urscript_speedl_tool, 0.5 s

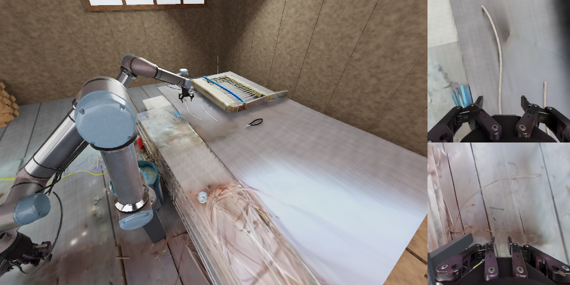R -623 726 192, 3 100 2, -95 3 -32, 32. L -275 825 1603, 0 100 1, 95 0 31, 88. Camera 919, 0 65 76, 100 0 0

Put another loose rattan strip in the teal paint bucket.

speedl(in_tool([0.000, 0.000, 0.000, 0.00, 0.00, 0.00]), a=5) # right
rq_move(162) # right
speedl(in_tool([0.002, -0.002, 0.004, 0.00, -0.01, 0.01]), a=5) # left
rq_move(0) # left
